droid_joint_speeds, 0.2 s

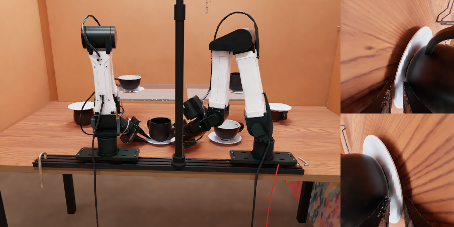R joints 68 105 16 52 13 100, 169 49 16, 52 62 -59, -37 -46 -81, 14. L joints 10 84 7 6 52 -25, 186 148 17, 34 -74 -58, 27 -52 81, 15. Camera -806 8 443, 95 5 -31, 5 -100 0

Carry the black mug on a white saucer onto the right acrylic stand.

[0.00, 0.00, 0.00, 0.00, 0.00, 0.00, 0.86, 0.00, 0.01, 0.00, 0.02, 0.00, -0.01, 0.85]
